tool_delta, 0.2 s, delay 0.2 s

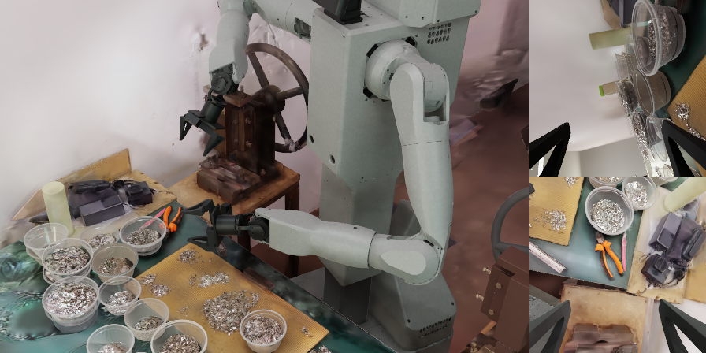R -212 1049 1679, -47 84 -27, -80 -28 52, 87. L -214 1168 1441, -97 16 19, 12 97 -20, 89. Camera 1317, 0 57 82, 100 0 0

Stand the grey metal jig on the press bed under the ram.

R499498501500500500501 L505500494499527545500
